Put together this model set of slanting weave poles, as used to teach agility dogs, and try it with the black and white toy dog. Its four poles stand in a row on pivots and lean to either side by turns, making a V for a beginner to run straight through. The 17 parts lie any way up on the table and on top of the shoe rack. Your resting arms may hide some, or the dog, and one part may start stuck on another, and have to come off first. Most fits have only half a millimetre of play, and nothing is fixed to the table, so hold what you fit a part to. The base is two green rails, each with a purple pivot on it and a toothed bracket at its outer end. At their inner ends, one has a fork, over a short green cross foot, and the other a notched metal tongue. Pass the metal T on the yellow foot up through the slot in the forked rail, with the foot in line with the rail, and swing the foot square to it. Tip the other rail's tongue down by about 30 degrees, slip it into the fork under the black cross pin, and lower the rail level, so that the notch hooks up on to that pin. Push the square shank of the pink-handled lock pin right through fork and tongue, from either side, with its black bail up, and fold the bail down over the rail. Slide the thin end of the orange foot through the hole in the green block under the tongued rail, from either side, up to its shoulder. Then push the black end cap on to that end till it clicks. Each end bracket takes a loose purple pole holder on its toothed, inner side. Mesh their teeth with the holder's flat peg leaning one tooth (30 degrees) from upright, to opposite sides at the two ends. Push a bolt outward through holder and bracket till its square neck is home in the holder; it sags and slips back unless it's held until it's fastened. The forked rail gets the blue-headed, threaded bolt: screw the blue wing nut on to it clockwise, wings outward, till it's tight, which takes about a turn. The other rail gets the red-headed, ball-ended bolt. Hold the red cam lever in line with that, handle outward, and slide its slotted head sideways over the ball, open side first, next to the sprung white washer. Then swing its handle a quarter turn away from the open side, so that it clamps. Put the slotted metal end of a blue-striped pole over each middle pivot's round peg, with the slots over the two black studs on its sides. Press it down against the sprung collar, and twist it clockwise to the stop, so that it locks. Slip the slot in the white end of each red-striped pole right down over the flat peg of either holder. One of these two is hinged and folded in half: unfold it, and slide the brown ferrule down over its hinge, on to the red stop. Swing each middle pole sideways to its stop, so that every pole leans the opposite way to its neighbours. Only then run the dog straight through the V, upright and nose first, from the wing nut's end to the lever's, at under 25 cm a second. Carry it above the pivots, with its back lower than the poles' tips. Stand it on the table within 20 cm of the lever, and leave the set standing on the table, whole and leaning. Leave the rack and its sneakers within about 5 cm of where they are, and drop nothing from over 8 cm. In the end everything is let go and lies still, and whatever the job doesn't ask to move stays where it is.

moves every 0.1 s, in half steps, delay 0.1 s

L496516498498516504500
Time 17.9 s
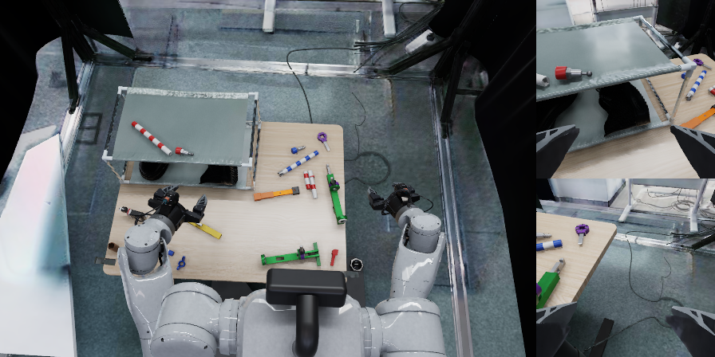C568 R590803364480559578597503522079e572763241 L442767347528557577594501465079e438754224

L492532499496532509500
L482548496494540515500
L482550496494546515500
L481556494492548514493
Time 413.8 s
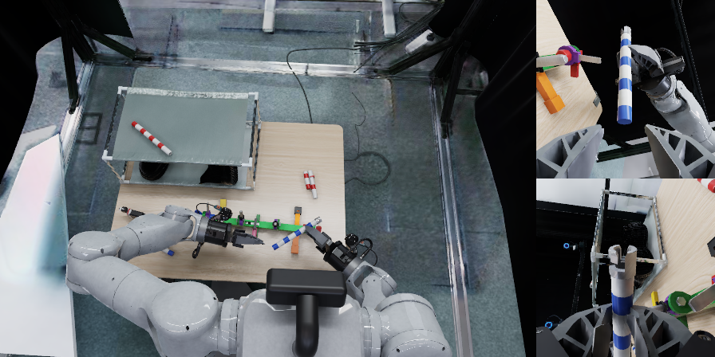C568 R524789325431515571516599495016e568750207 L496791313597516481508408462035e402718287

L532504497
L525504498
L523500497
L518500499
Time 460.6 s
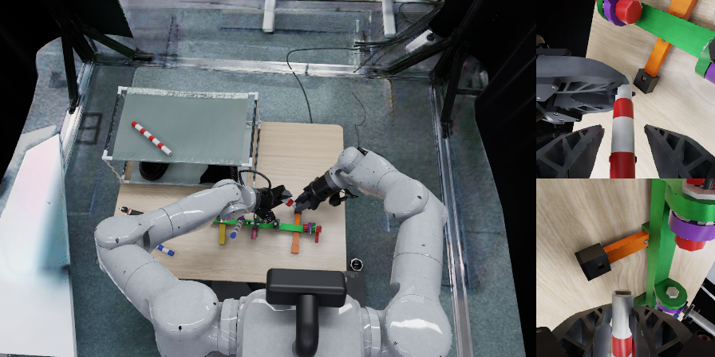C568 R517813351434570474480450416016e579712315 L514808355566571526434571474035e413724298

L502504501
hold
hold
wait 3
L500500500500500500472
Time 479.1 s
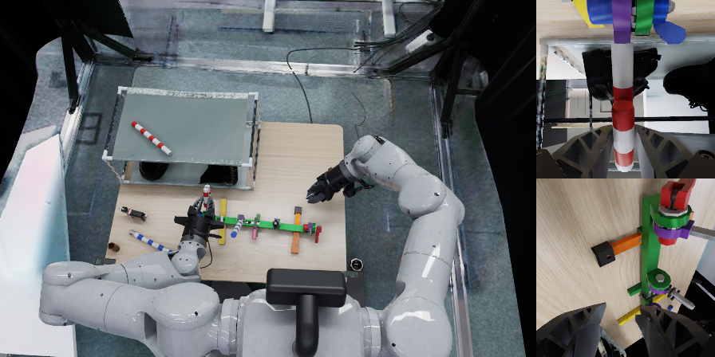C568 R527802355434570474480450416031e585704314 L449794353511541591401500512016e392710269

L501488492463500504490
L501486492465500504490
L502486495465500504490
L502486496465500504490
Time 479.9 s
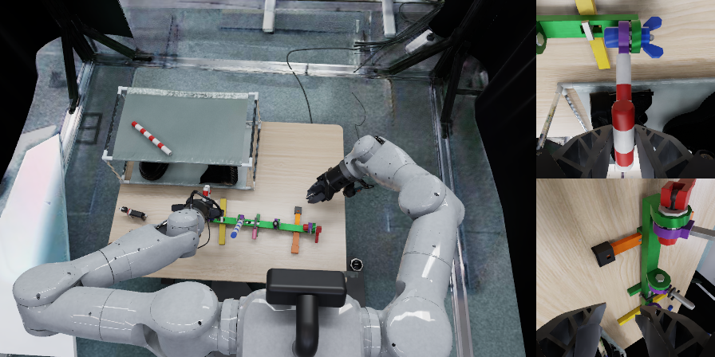C568 R527802355434570474480450416031e585704314 L449790349506582557401499512016e390701267

L501484503465502504490
L500484504465502504490
L501484507465500504490
L501486507467500505490
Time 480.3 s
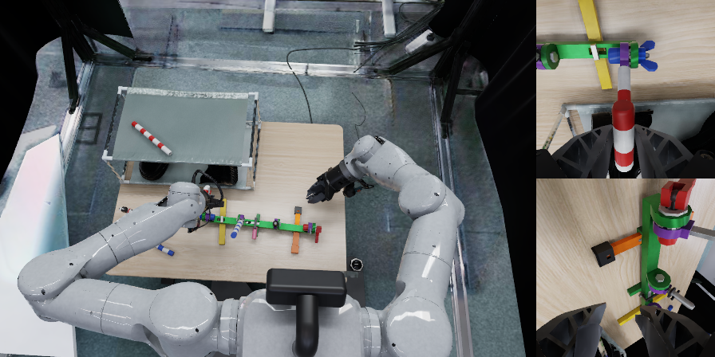C568 R527802355434570474480450416031e585704314 L449788349503594533401499512016e392702275

L501486507467500505490
L501486507465500504490e526518555
L500486509465500504490e529514558
L500488511466498503490
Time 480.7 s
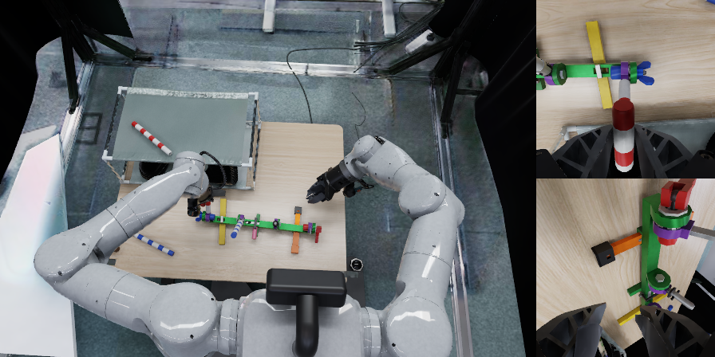C568 R527802355434570474480450416031e585704314 L449785349500600507401499513016e397704286

L500488511465498504490
L500488511465500504490
L499488513465500504490
L500488511470494509490e551458568
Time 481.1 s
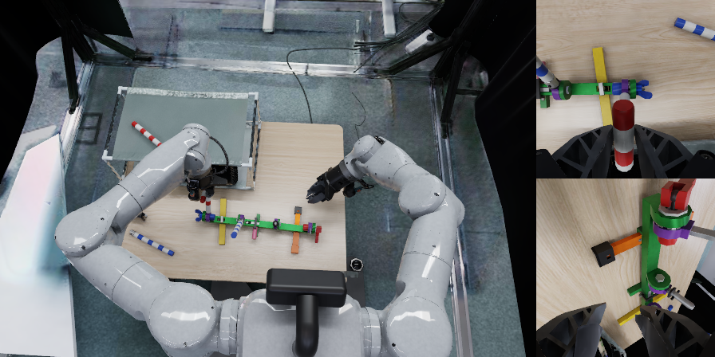C568 R527802355434570474480450416031e585704314 L449783349497598481401499513016e405703298

L500492509484496506490e533466540
L498496505
L497498503
L497500501
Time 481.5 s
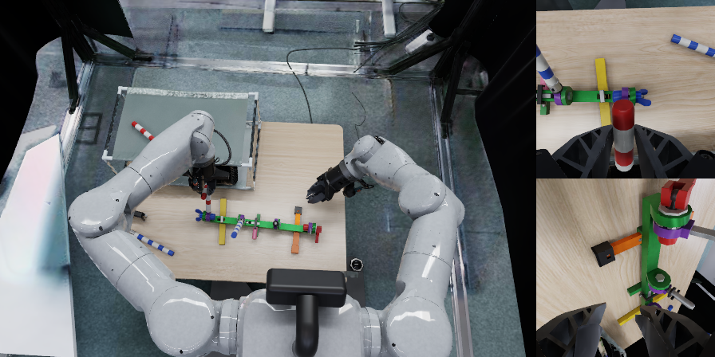C568 R527802355434570474480450416031e585704314 L450782350495596474401498511016e410699304

hold
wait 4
L497498501500500500518
L497498501500500500518
L499500502500500500513
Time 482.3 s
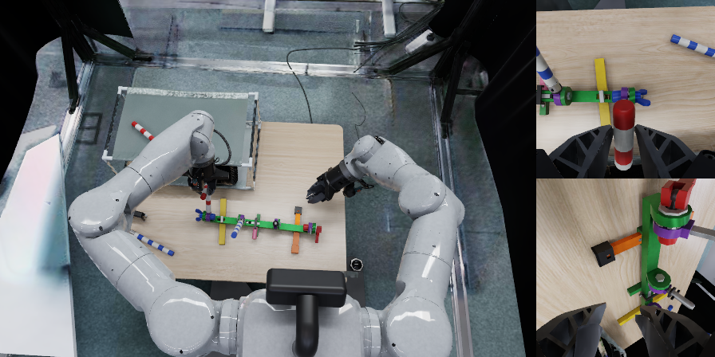C568 R527802355434570474480450416031e585704314 L449782350495596474401497511031e409699304

L500500500
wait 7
L500500500516500498500
L499498502535500496500
L504498495544502493500
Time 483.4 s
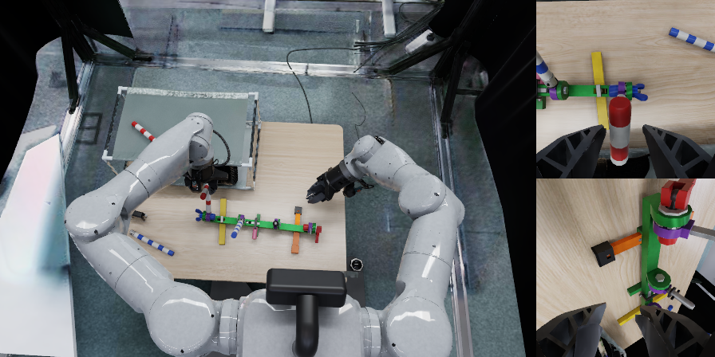C568 R527802355434570474480450416031e585704314 L448783351495599486401496510032e405700299

L509496495547502492500e447498422
L509498493550502491500e451494417
L505498493552504492500
L507500490553504493500
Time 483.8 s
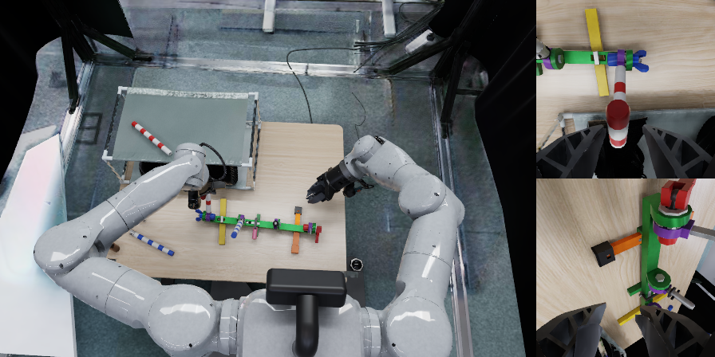C568 R527802355434570474480450416031e585704314 L448782353499597524401497510032e395700282

L506500492558502493500
L506504487556502492500
L505506485555504494500
L505508485551502494500
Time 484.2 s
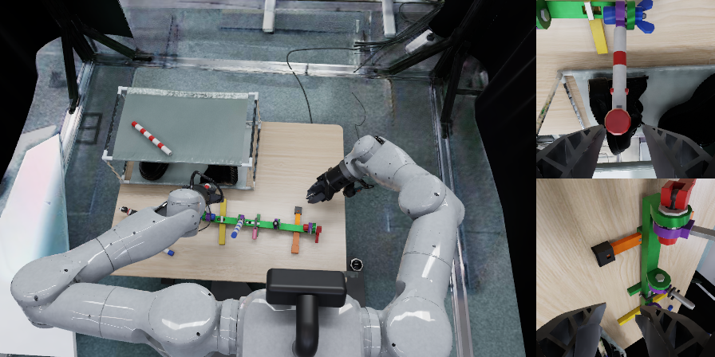C568 R527802355434570474480450416031e585704314 L449779355504576565401496510032e390699267

L504512482547502492500
L502512486544502493500
L497516486541500496500
L498514490539500495500
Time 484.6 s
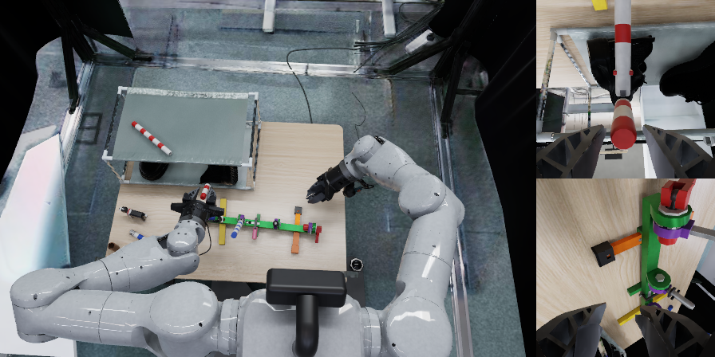C568 R527802355434570474480450416031e585704314 L450778354508547588401497510032e390701265

L498514490539502495500
L496512494537500496500
L496514494532500497500
L498510495529502498500e515550511
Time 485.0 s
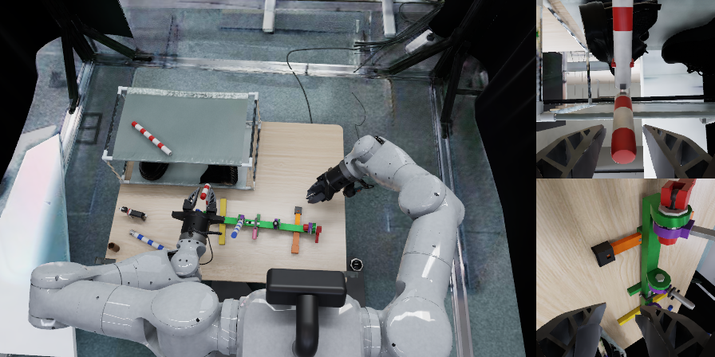C568 R527802355434570474480450416031e585704314 L450778354510519598401498511032e392709269

L495510496529500499500e515550505
L494508499516498498500
L498508499
hold
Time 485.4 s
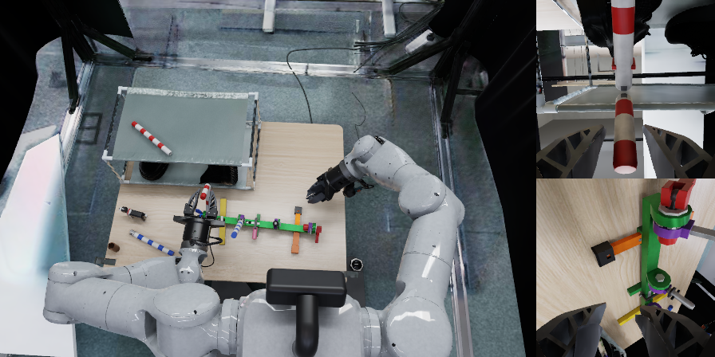C568 R527802355434570474480450416031e585704314 L450779353511507599401498511032e394715271

hold
hold
L499500502500500500475
L499500502500500500475
L497500501500500500487
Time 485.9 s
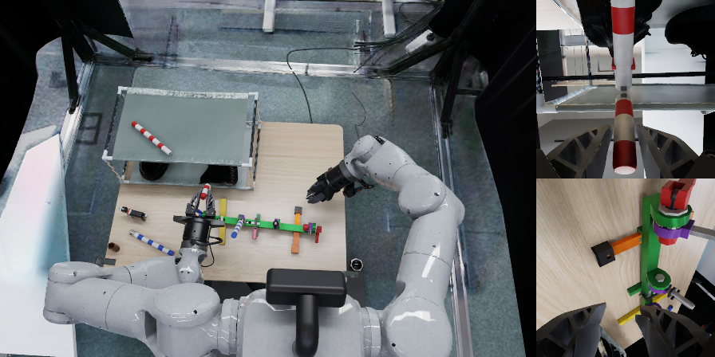C568 R527802355434570474480450416031e585704314 L450779353511507599401498511016e394715271

L497500501500500500492
L497500501500500500492
L497500501500500500492
hold
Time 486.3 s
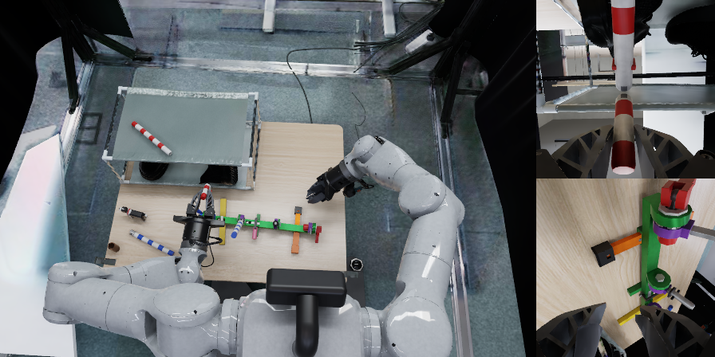C568 R527802355434570474480450416031e585704314 L450779353511507599401498511016e394715271

hold
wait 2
L499498506484498502490
L500496511470498504490
L500492509463500506490
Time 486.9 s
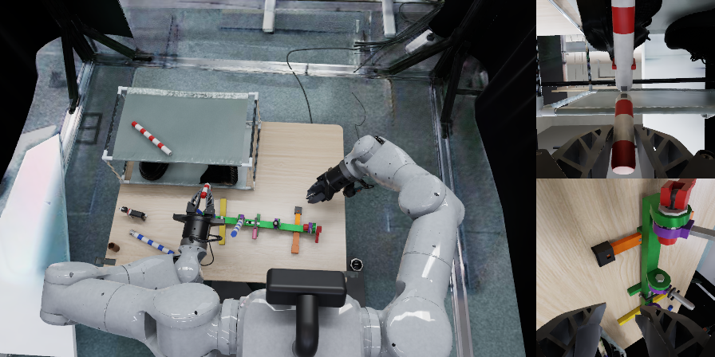C568 R527802355434570474480450416031e585704314 L450779355510518598401498511016e393711269

L500492509463500506490
L500492511463500504490
L499492513463500504490
L500494511463498506490
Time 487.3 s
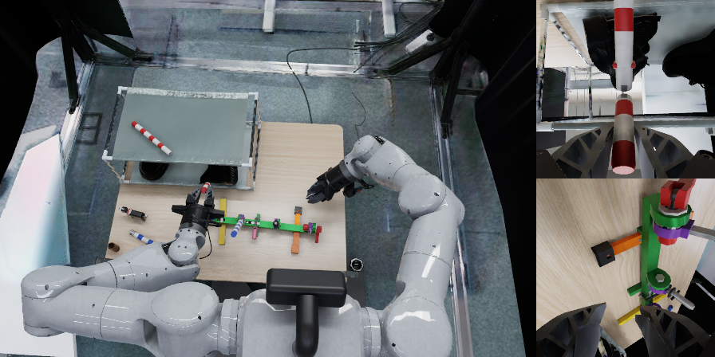C568 R527802355434570474480450416031e585704314 L450779357510545589401498512016e390703266

L501494512465498506490
L501496513465500506490
L501496513465500504490
L500498515465500504490
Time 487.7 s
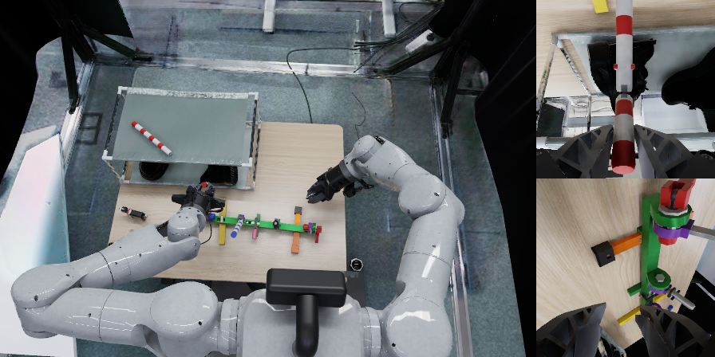C568 R527802355434570474480450416031e585704314 L450779359507567574401498511016e390700267

L500500515465500506490
L500500515465500506490
L500502515465500506490
L498502514465500506490
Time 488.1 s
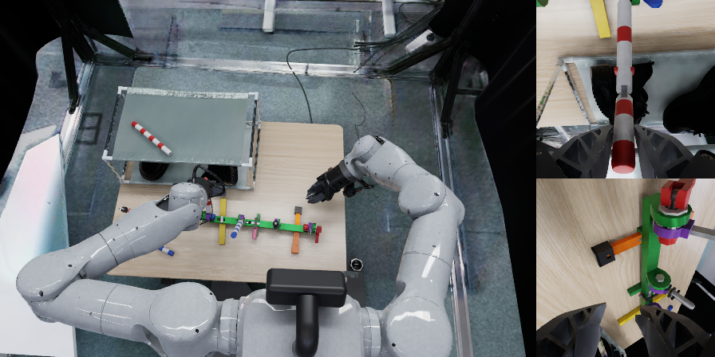C568 R527802355434570474480450416031e585704314 L451779361504585553401498512016e392702274

L498504514465500506490
L497506516463500506490e528524560
L497506516463498506490e534522563
L495508515465498506490
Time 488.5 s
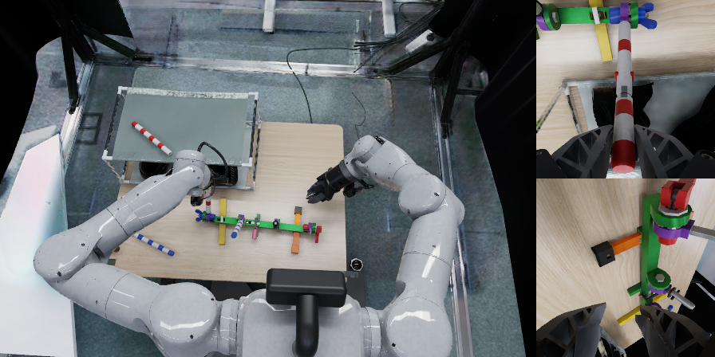C568 R527802355434570474480450416031e585704314 L451780362501596527401498512016e398704286

L496508514465500506490
L496510514467500505490
L494510513472498505490
L496508509478498506490
